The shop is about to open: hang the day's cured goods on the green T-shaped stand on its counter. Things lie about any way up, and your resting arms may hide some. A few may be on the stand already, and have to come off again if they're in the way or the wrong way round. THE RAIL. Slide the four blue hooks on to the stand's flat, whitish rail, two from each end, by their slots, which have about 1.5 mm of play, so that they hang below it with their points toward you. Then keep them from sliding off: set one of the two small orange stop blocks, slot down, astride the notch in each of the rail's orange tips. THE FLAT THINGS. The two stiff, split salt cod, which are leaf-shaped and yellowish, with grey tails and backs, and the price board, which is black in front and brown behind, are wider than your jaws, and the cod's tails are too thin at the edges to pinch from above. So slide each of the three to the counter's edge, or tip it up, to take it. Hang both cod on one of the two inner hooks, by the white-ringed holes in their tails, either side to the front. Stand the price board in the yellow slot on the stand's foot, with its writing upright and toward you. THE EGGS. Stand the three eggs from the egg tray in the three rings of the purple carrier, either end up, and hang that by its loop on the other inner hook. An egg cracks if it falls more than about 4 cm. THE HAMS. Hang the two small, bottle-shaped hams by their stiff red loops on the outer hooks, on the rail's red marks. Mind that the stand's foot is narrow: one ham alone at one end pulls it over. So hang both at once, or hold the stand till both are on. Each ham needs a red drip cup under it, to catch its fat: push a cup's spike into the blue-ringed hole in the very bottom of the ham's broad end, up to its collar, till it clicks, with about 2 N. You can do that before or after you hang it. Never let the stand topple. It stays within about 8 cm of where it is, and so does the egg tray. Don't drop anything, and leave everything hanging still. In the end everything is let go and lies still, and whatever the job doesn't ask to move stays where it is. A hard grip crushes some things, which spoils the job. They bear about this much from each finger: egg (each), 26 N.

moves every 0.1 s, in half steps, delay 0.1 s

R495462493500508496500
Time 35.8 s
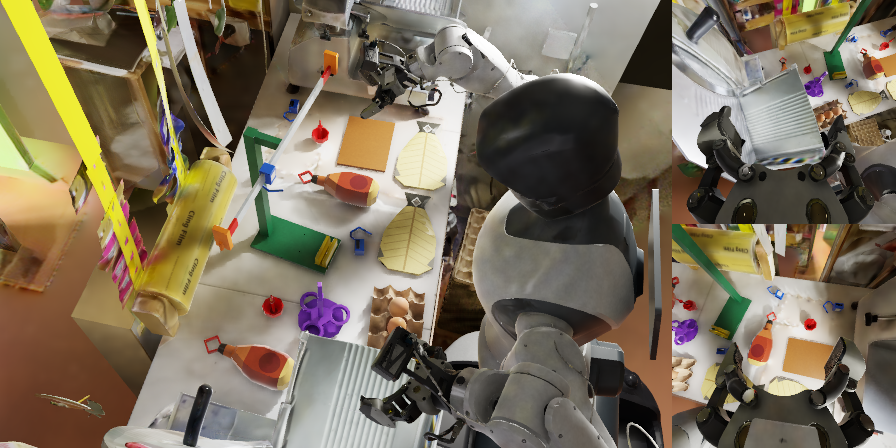C557 R512773513418558501503503600121e621787524 L515737334430558543551498586121e605753272

R489426485500518491500
R486398489504522494460e434404524
R485390487505520496460e444386516
R484386483504522494460
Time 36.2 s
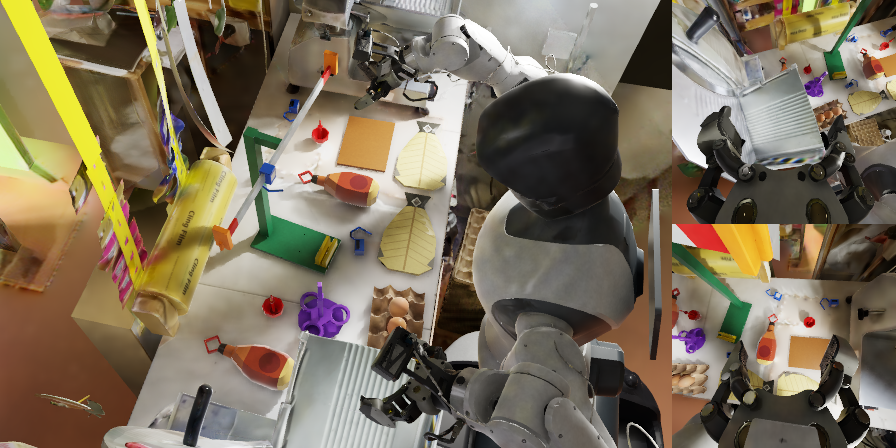C557 R510760509423564509515503599089e613771528 L515737334430558543551498586121e605753272

R487380486503526492460e477326497
R489368490502530490460e489300479
R490354491504536489466e493282459
R490340498506540489481e500268435
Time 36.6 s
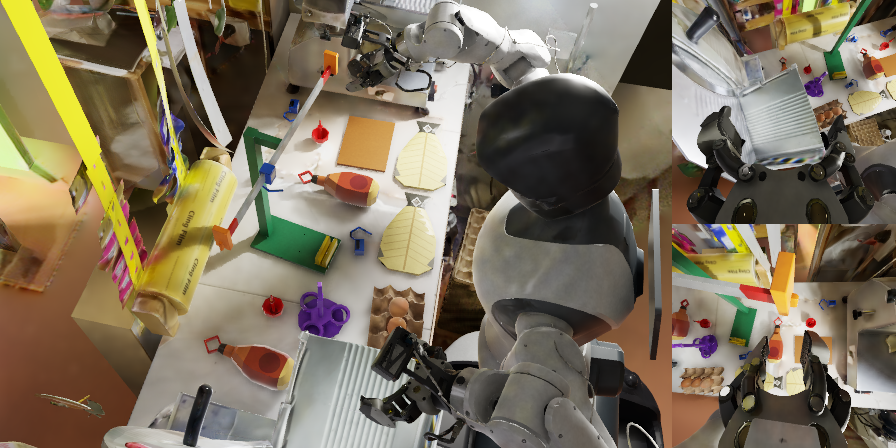C557 R506749504427568513521503598041e608753527 L515737334430558543551498586121e605753272

R494330502507544491493e506266408
R502362514509536496500e515326424
R510402522510526502500e519398448
R507458512506510504500
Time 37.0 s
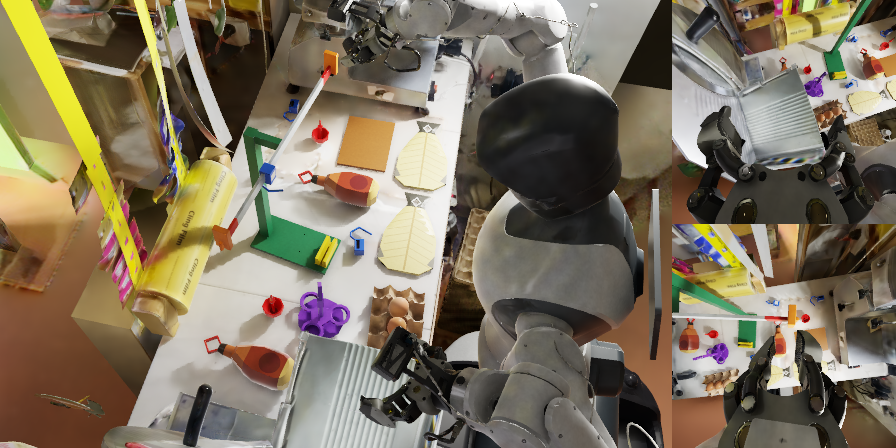C557 R505727504435571529540499592028e607724518 L515737334430558543551498586121e605753272

hold
hold
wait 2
R486516508
R471532515
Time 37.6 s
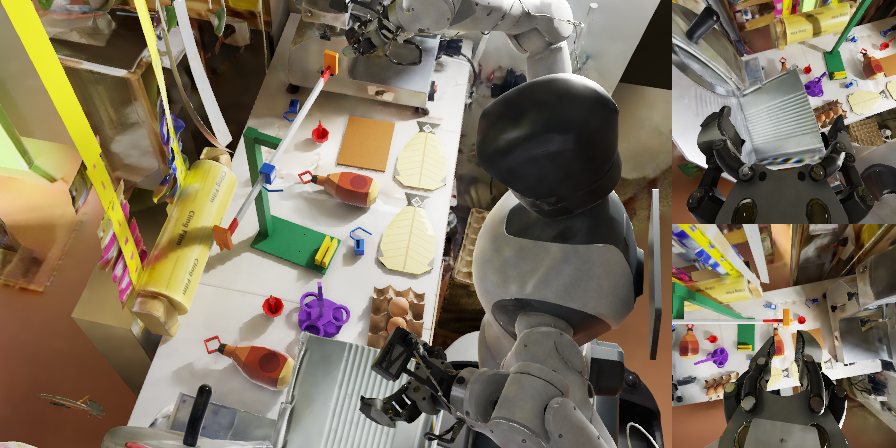C557 R505727504435570529540499592028e607721516 L515737334430558543551498586121e605753272

R468544516
R471542515e498502501
R482528510e507492497
R489516509
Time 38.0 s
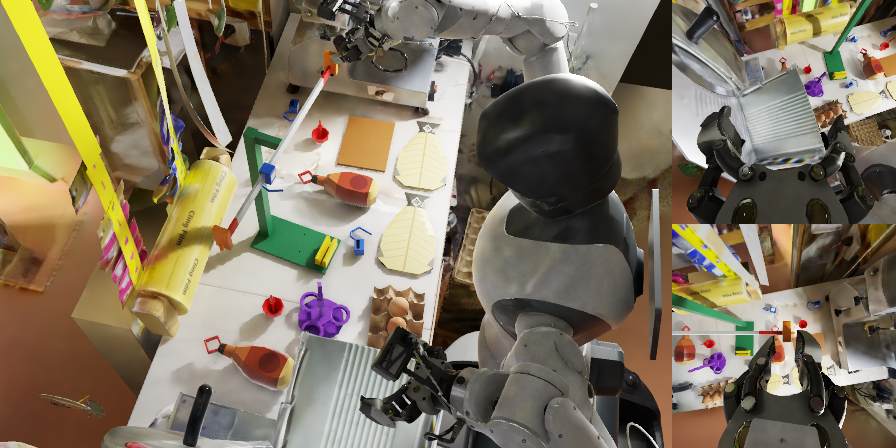C557 R499734507436571529540499592028e606723517 L515737334430558543551498586121e605753272

R485512506
R489512505498500501472
R496508502498500501472
R500502500500500500485e506494498
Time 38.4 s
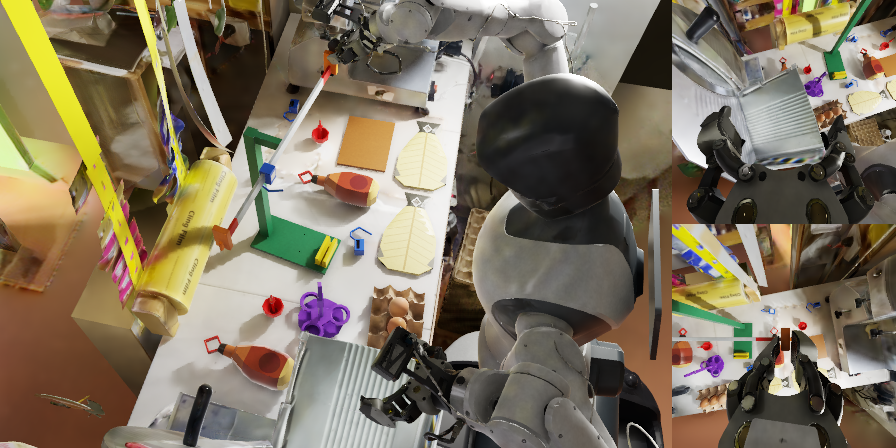C557 R497736508435570529541499591014e605722517 L515737334430558543551498586121e605753272

R499502498500500500488e505492496
R500502500499500498488
R500502500499500498488
hold
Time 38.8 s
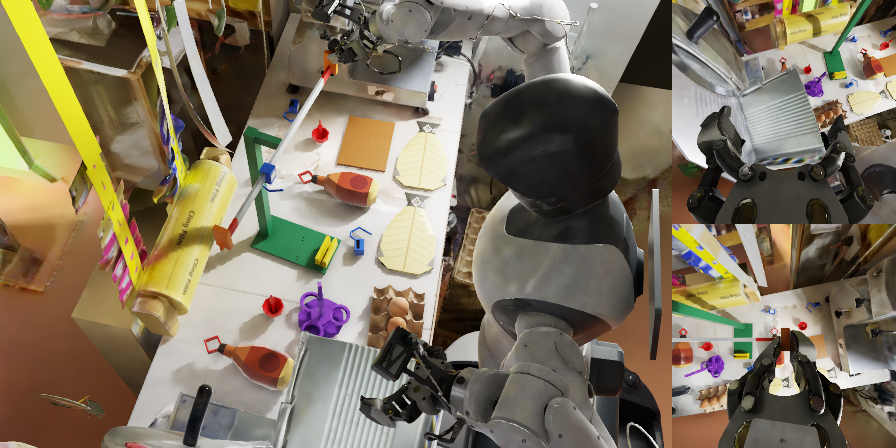C557 R497736508435571529541499591012e606722516 L515737334430558543551498586121e605753272

hold
R500496500
R500490500
R500484500
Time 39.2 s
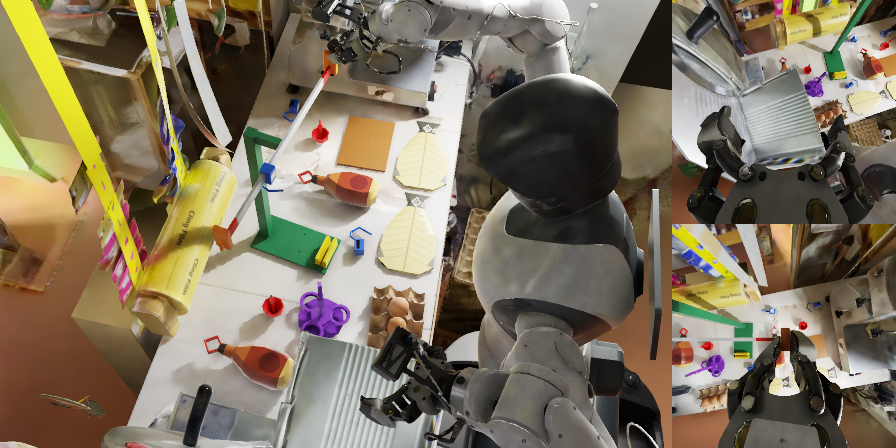C557 R497736508436571529541499591012e606721516 L515737334430558543551498586121e605753272

R501480502
R501478502e513476485
R500478500e514472483
R502476504
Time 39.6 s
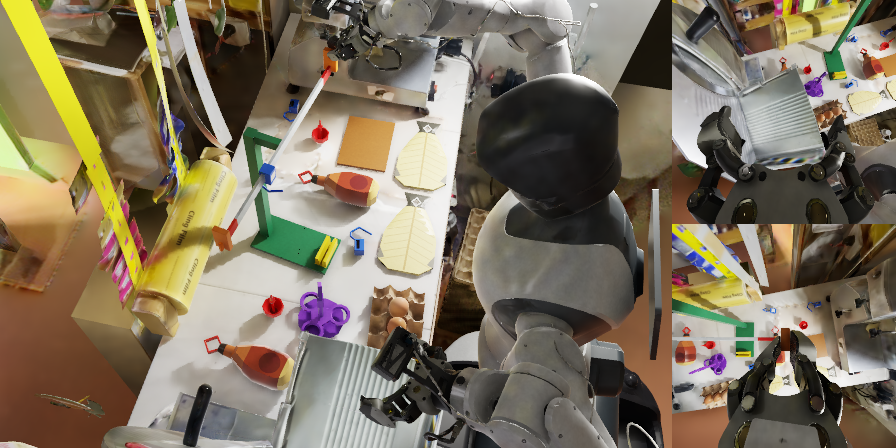C557 R497733508436571528540500592012e606719514 L515737334430558543551498586121e605753272

R499478503
R499488503
R500494500
R500496500
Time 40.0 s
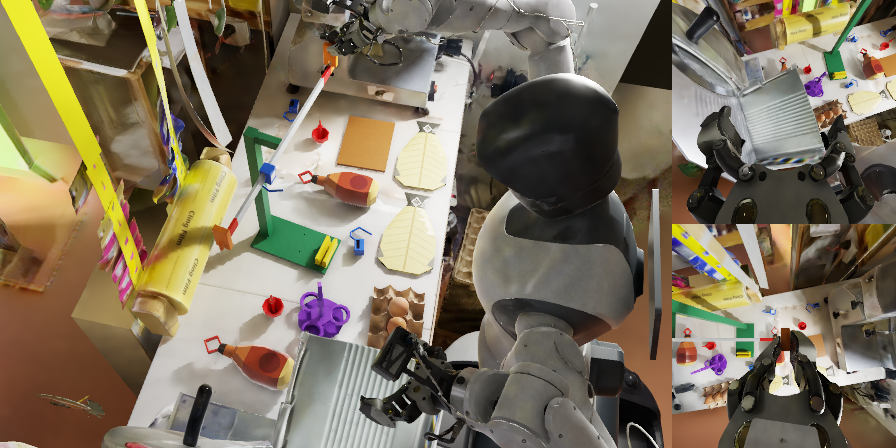C557 R497731508436571529541499591012e607716512 L515737334430558543551498586121e605753272

R500496500
R500496500
R501496502
hold
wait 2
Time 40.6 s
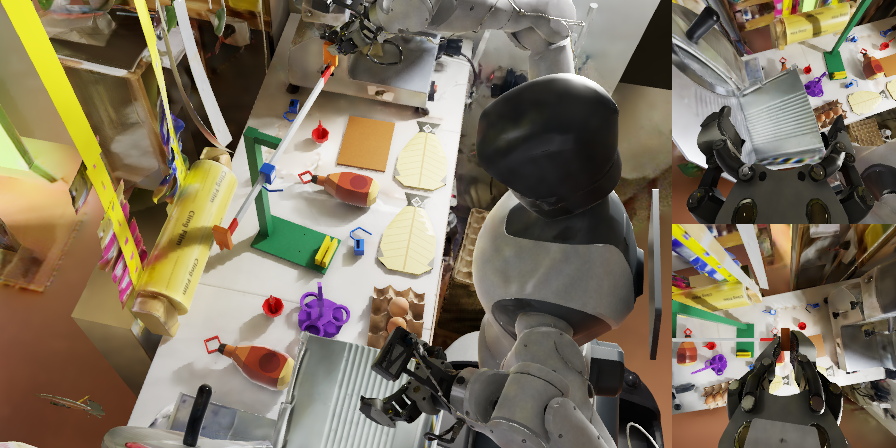C557 R497730508436571529541499591012e607716512 L515737334430558543551498586121e605753272

hold
R500488500
R500476500
R499470498
R499470498
R499480498e507482486
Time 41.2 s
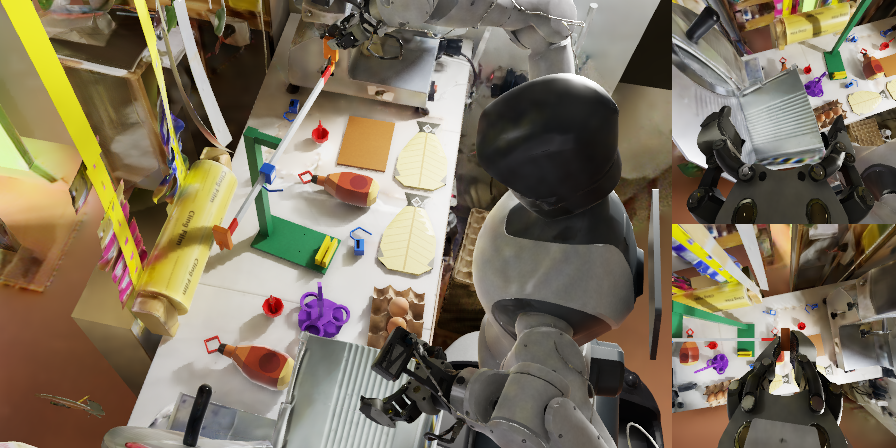C557 R497726508436571529541499591012e606714510 L515737334430558543551498586121e605753272

R499490498e509486490
hold
hold
hold
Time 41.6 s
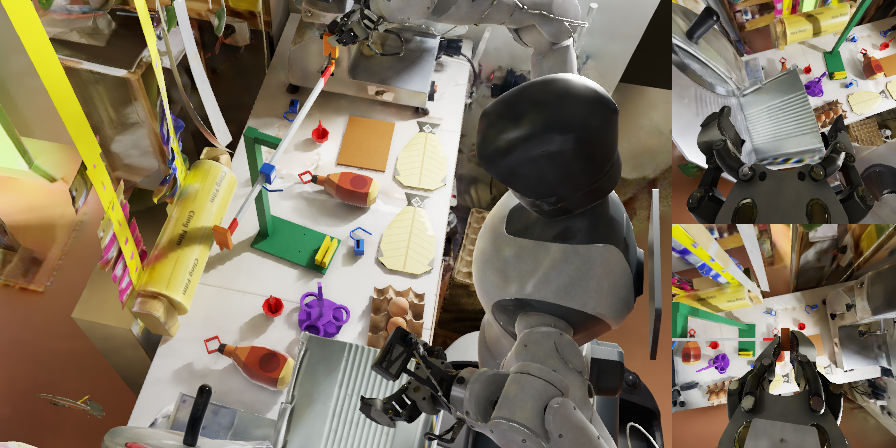C557 R497724508436571529541499591012e607713509 L515737334430558543551498586121e605753272

hold
R511498526497498499490
R523496553494498496490
R529496572492502497490
R518496547495504498490
R513522536494500496490
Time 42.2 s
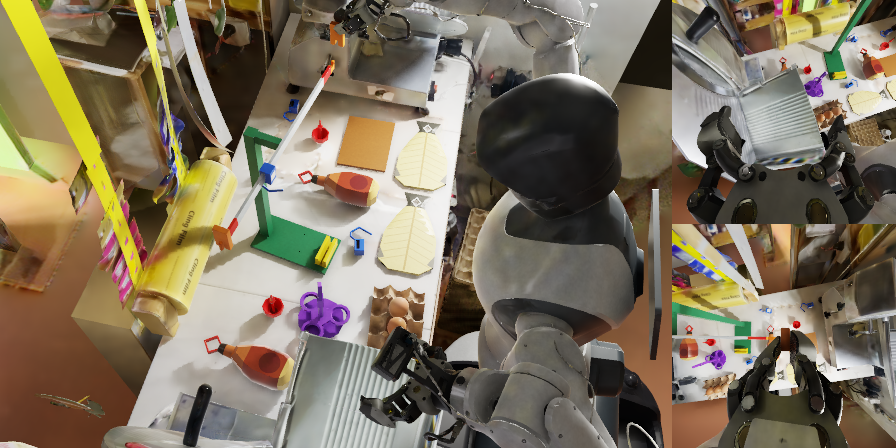C557 R501724517437573526540501592012e610715512 L515737334430558543551498586121e605753272

R513544540493494494490e520516515
R513560551489494494490e521522519
R510534533494498496490
R504540518495498498490
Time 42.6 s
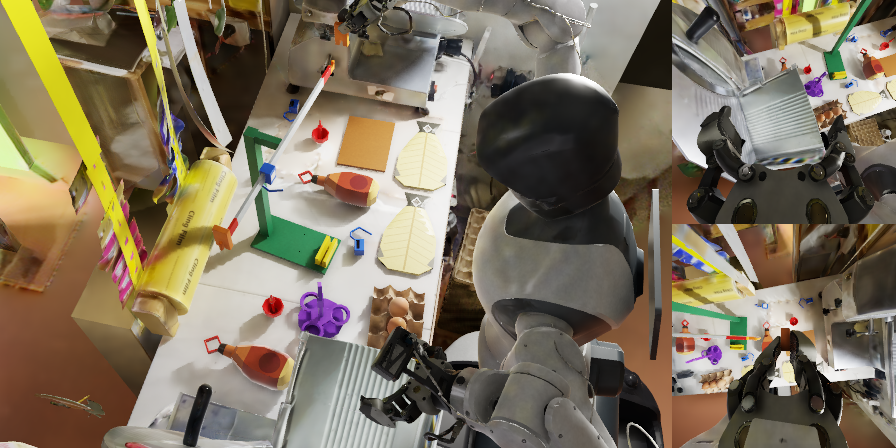C557 R503731525439576520537505593012e612718514 L515737334430558543551498586121e605753272

R497558514495494498490
R500578520493494494490
R501552513496496495490
R496552506
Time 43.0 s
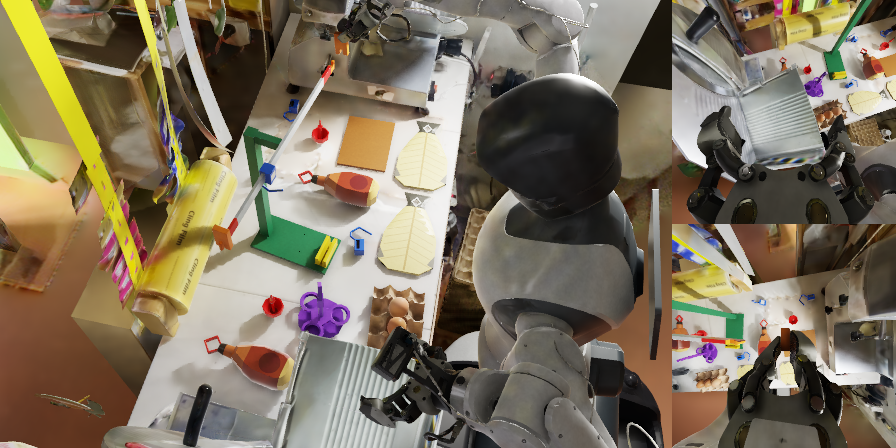C557 R503742529440578516534507594012e614723518 L515737334430558543551498586121e605753272

R488564503500496500490
R491582504497494497490
R494554502
R491552500
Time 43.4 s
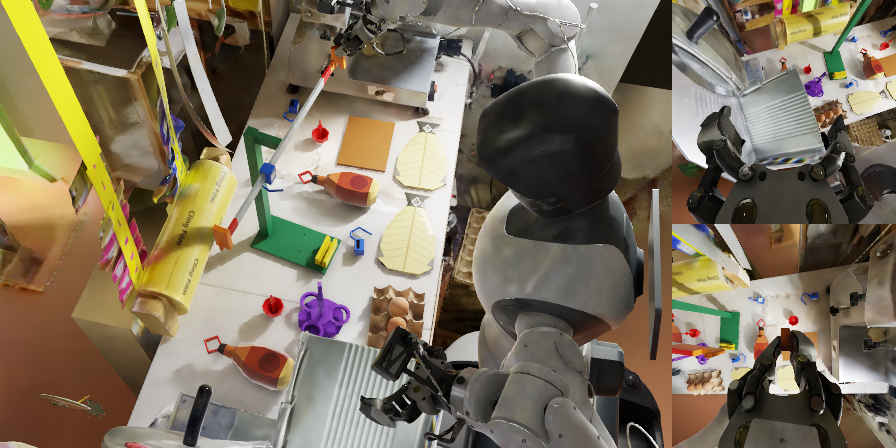C557 R501753530439578513531508595012e614728521 L515737334430558543551498586121e605753272

R485562496501496502490
R485578496
R493552499
R488552497502498499490
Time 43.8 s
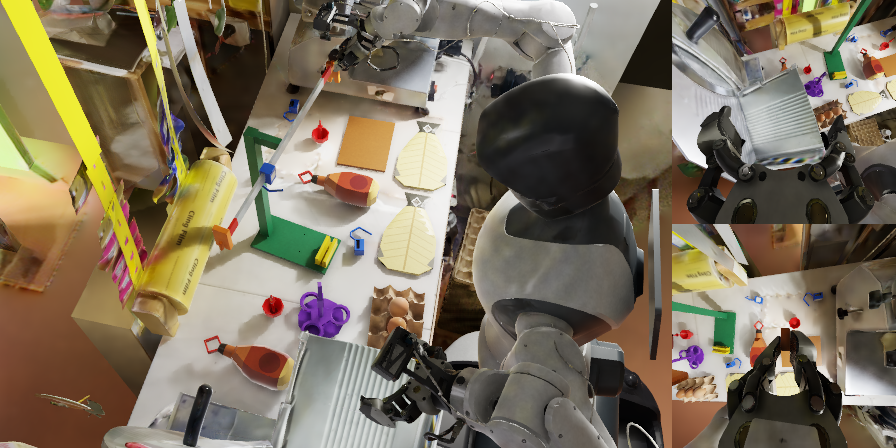C557 R498764529438578512529508595012e614732523 L515737334430558543551498586121e605753272

R478560494
R479578492502498499490
R489552494
R486552493502498499490
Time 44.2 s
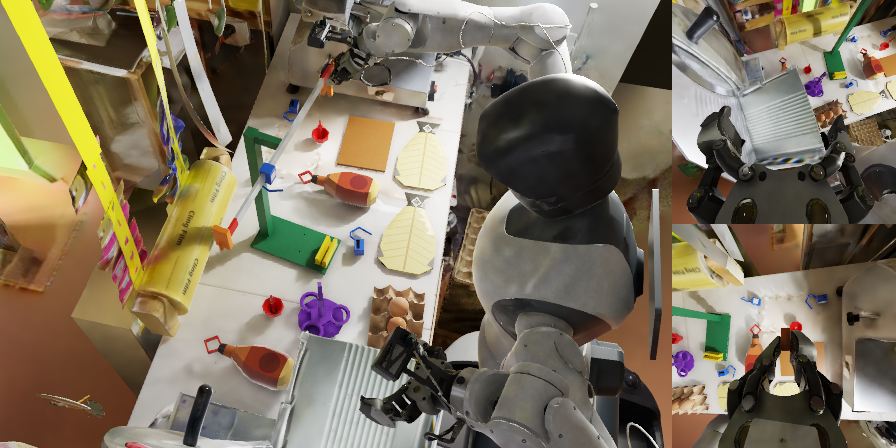C557 R494775528437577513528507596012e612735524 L515737334430558543551498586121e605753272

R474558491503498503490
R472574486503498501490e476528506
R484550489e483522505
R482548488503500501490
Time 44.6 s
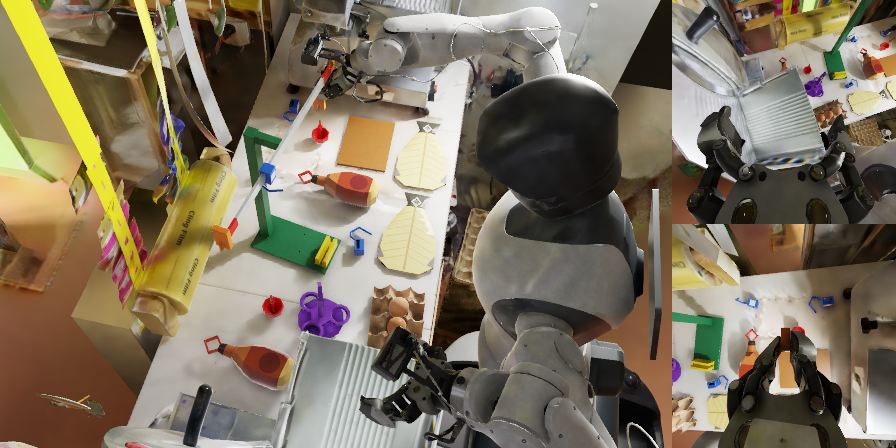C557 R489786527436575514527505596012e608738525 L515737334430558543551498586121e605753272

R469552489504500505490
R468570481504498500490
R479546487
R477542488502500499490
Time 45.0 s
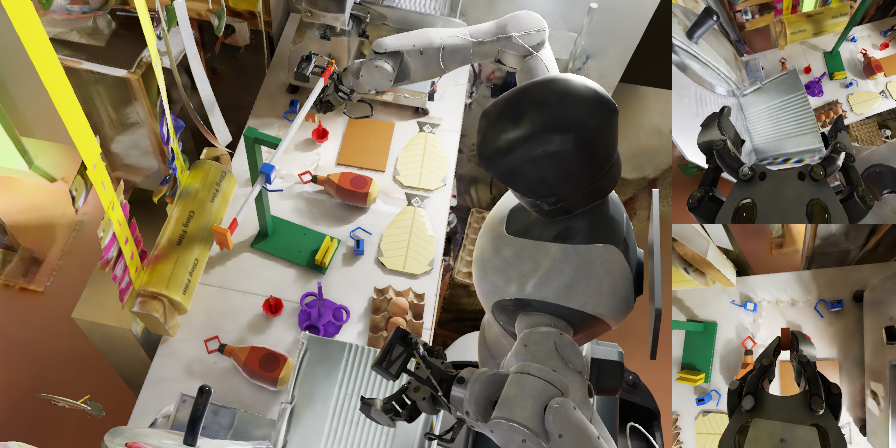C557 R483796525434573516527503596012e603740524 L515737334430558543551498586121e605753272

R465548489503500503490
R461564486505498502490
R476544489e471522498
R475544487e467524495
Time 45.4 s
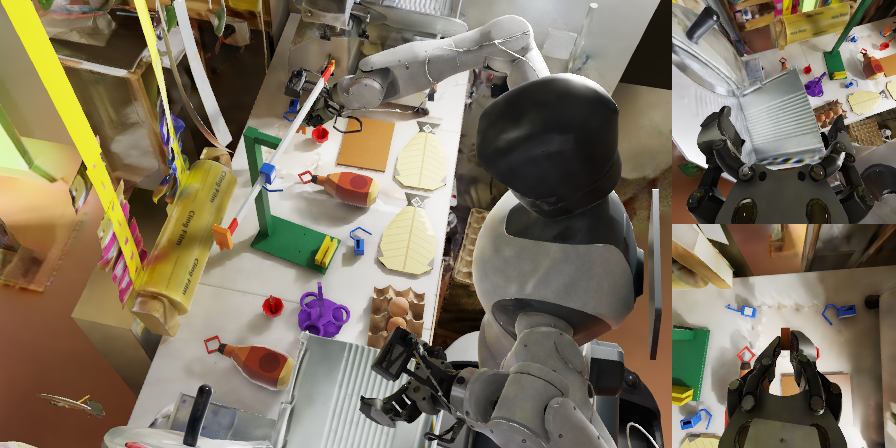C557 R477805524432571518527501596012e596742523 L515737334430558543551498586121e605753272

R464548487503500501490
R466554487
R475542487502500499490
R482534493
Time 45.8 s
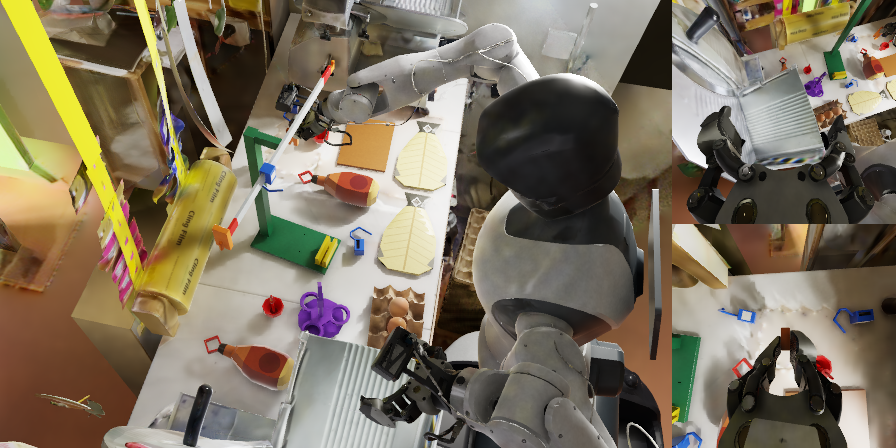C557 R471814522432571519527499596012e589746521 L515737334430558543551498586121e605753272

R489534494
R493530494
R493524494502500499490
R494518496
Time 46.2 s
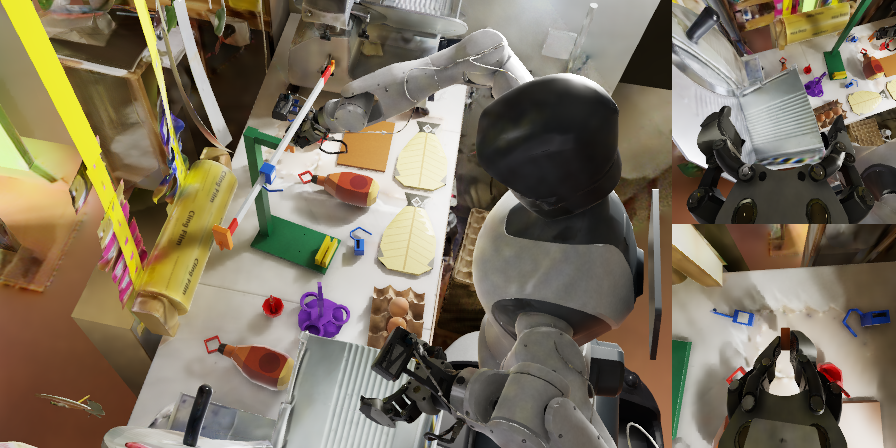C557 R468821521432571520527499596012e585749520 L515737334430558543551498586121e605753272

R497512497e498516501
R499510498e502516504
R500512500
R501514502
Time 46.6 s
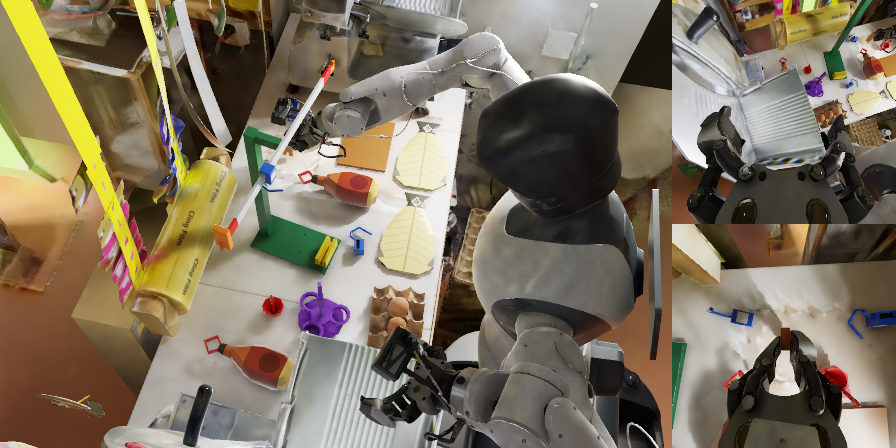C557 R468823520432571520527498596012e584751520 L515737334430558543551498586121e605753272

R500512500
R499510498
R499504498
hold
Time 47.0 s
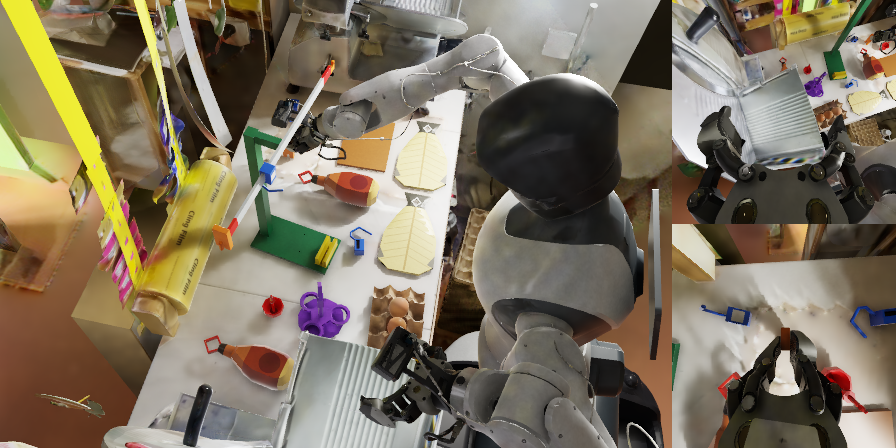C557 R468825521432571521527498596012e584752520 L515737334430558543551498586121e605753272

R499498498499500503516
R499498498499500503516
R501502497500500500513
hold
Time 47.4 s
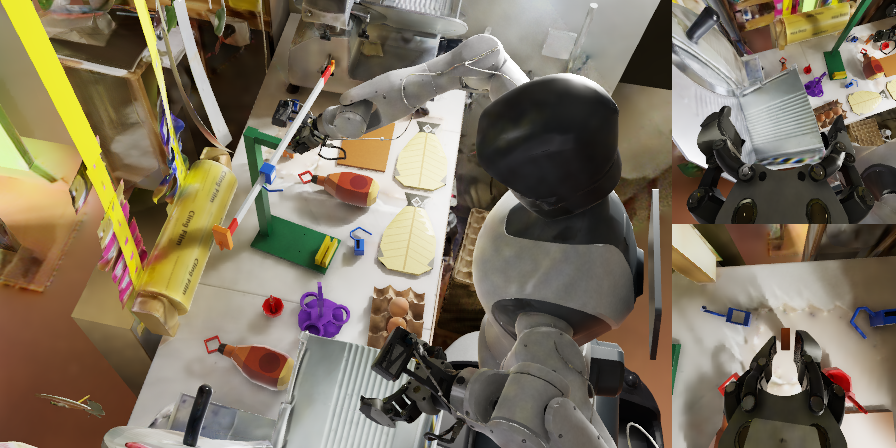C557 R468825521432570521528498596026e585752520 L515737334430558543551498586121e605753272

hold
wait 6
R525474491
R549448483
R532452462487506495518
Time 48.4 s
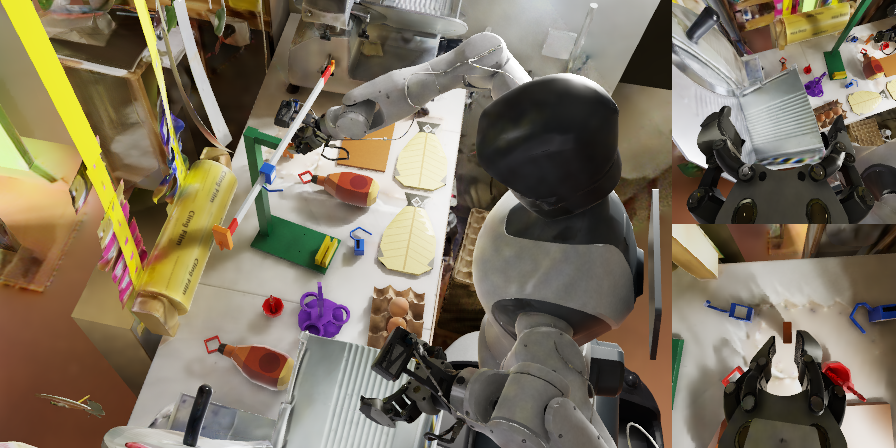C557 R471822519432570521528498596027e586751521 L515737334430558543551498586121e605753272

R508470444475512487518
R479486442473512488511
R466494456476512491500
R475506474483510492500
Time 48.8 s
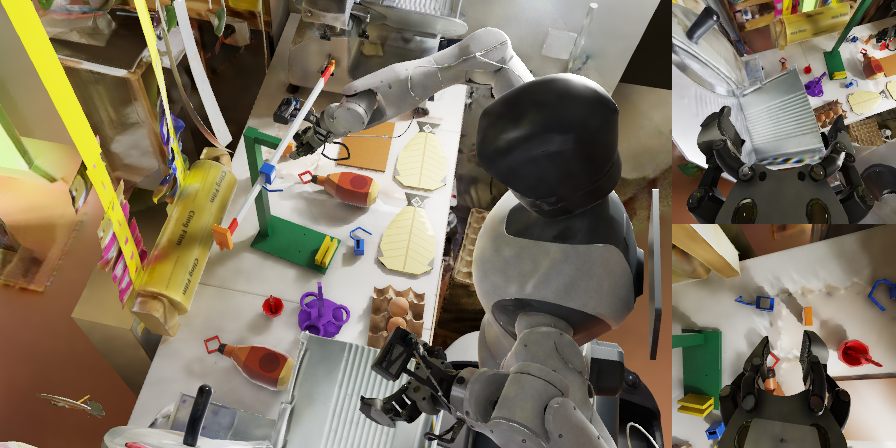C557 R471817509441579513537513592045e585749520 L515737334430558543551498586121e605753272

R475504483487506495500e472514486
R474504490489504496500e474516485
R475504493492504497500
R482504493492504497500
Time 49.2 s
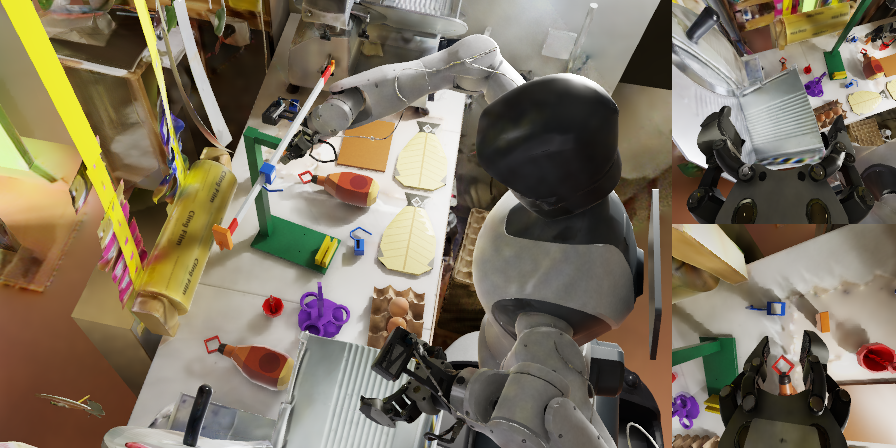C557 R467818506443582509540518590045e579750517 L515737334430558543551498586121e605753272

R484502494492502497500
R485502496495502498500
R488502497495504498500
R489502494
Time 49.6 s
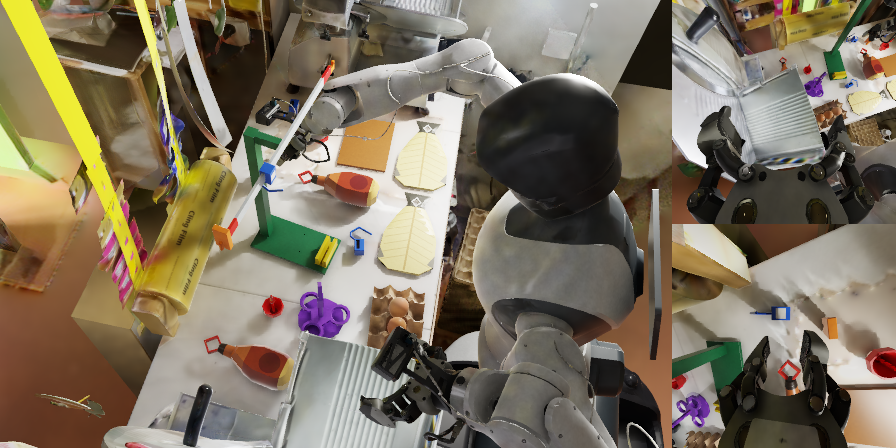C557 R464818505445583506543522588045e576751515 L515737334430558543551498586121e605753272

R488502497497502497500
R489502496
R495500498
hold
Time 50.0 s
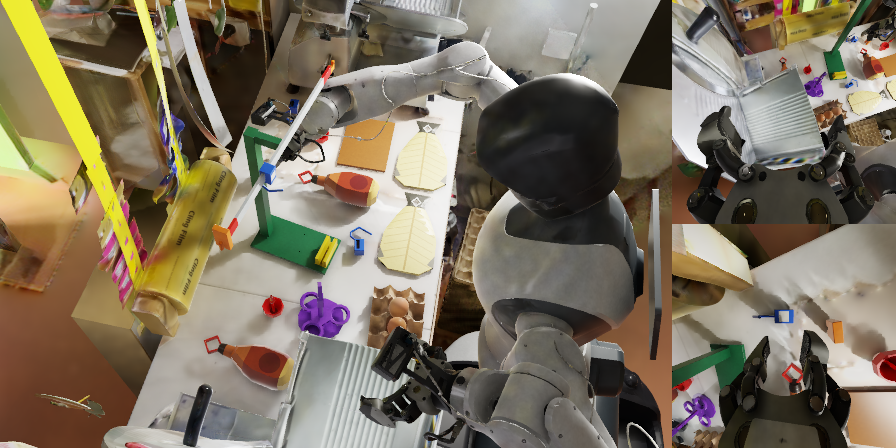C557 R462819504446584505544523587045e573752513 L515737334430558543551498586121e605753272

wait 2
R487518499
R474536500
R470546502
R470546500498500501500
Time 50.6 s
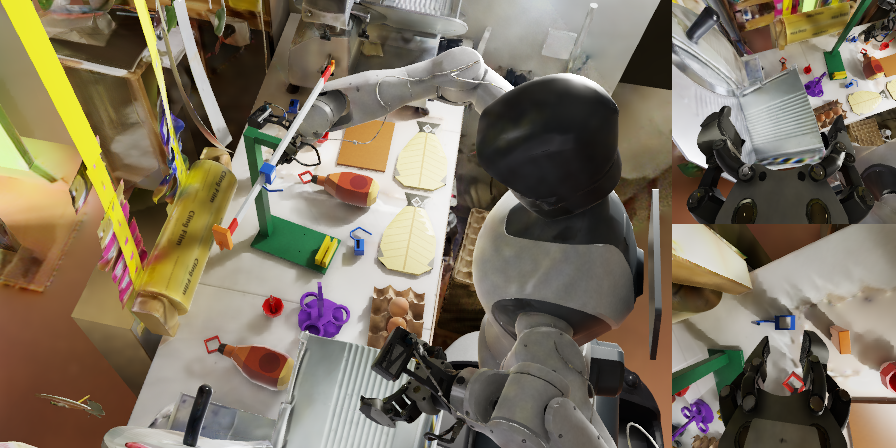C557 R459823505446584505544523587045e570754511 L515737334430558543551498586121e605753272

R476536500
R485530500
R491514500500500500475
R497504499500500500475
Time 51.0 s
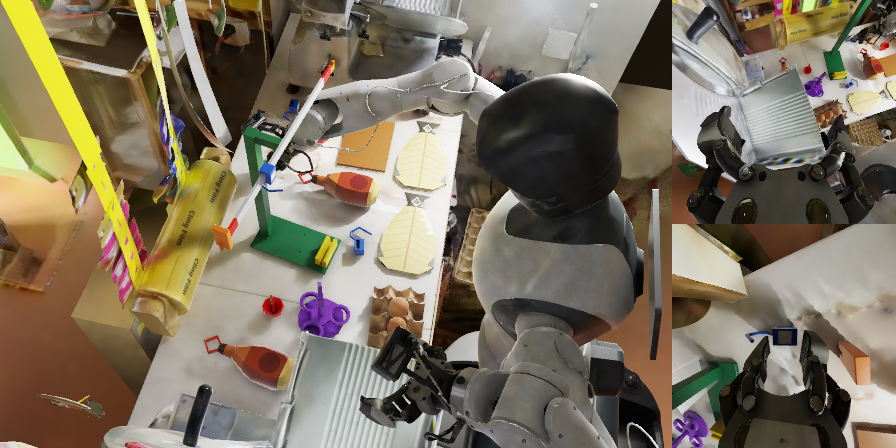C557 R455830505446584504544524587040e566758507 L515737334430558543551498586121e605753272

R498498501500500500485
R498500501500500500486
R498500501500500500486
R500500500500500500486
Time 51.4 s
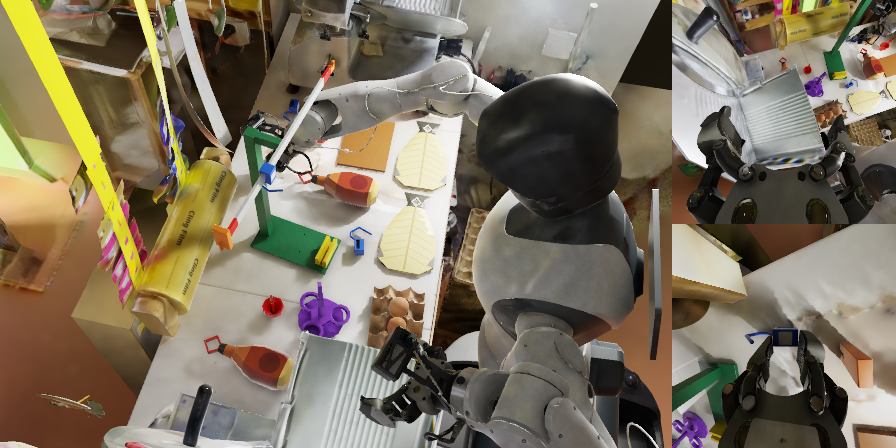C557 R455830504446584504544524587035e566758507 L515737334430558543551498586121e605753272

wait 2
R501480502
R501460502
R497446503
R498446501
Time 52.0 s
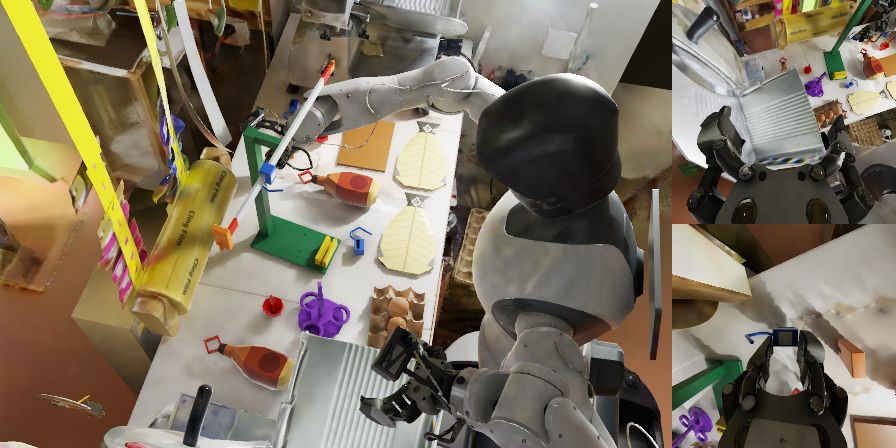C557 R455825504446584504544524587035e566756507 L515737334430558543551498586121e605753272

R498468501
R499488503
hold
hold
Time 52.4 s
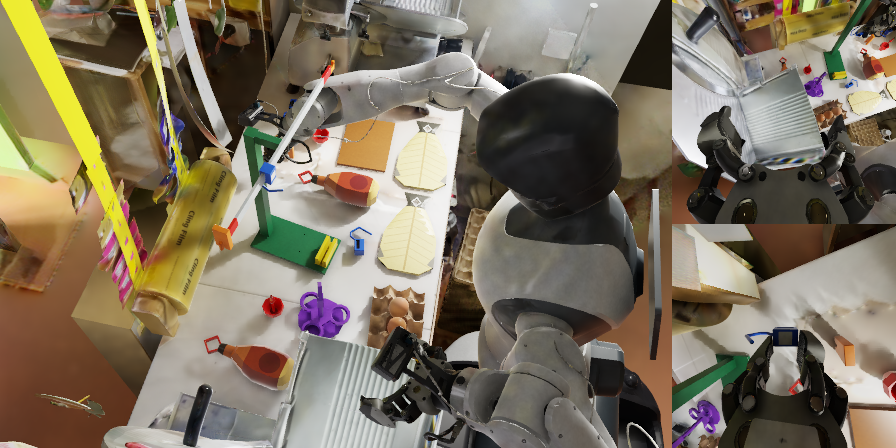C557 R454820504446584504544524587035e568753508 L515737334430558543551498586121e605753272

hold
R511492506512492508490
R520484511524484516490
R530480513527482517490
R533478516527482517490
R536478517529482516490
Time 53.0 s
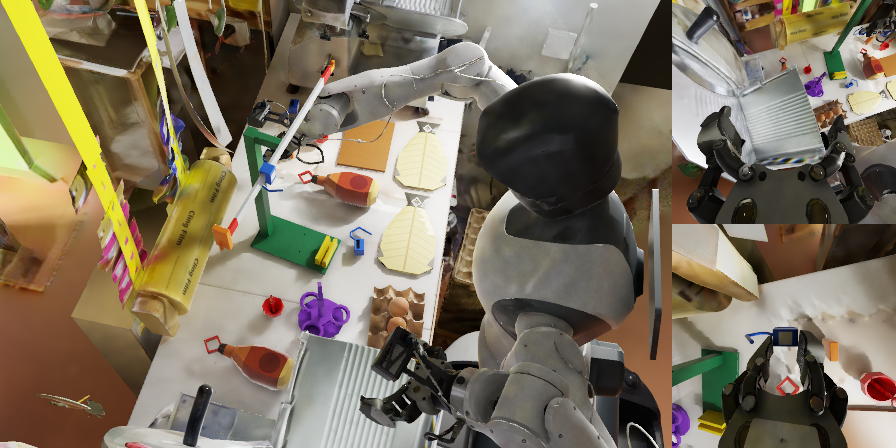C557 R458816506436576511532513594035e574751513 L515737334430558543551498586121e605753272

R538476516528482514490
R539474516530482513490
R541470519530482513490
R544470520530482513490
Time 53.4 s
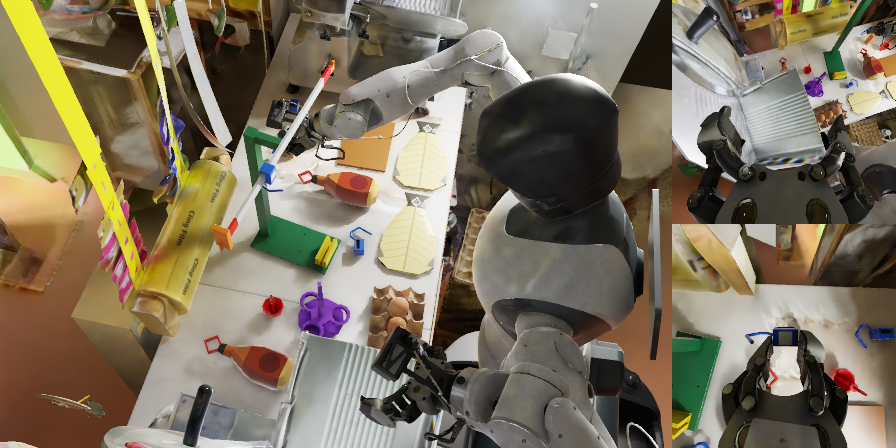C557 R465811510427565518518494598035e585748520 L515737334430558543551498586121e605753272

R543468523530484513490
R544468520529484511490
R544464520531484511490e564506522
R545460522531484511490e568510521
